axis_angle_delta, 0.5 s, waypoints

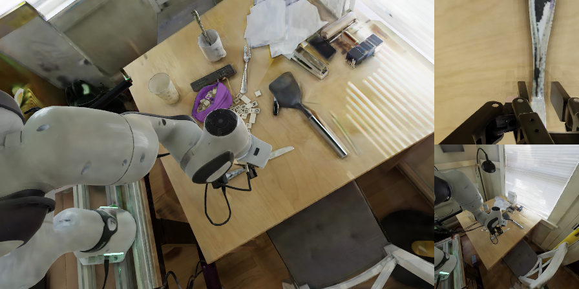R 477 71 30, -2 0 -100, -7 100 0, 30. Camera 552 -198 868, -17 41 -90, 92 -27 -29

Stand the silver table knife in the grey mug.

position: -0.1 0.3 -1.7; rotation: -0.11 -0.64 0.76 1.6; gripper: 3.0
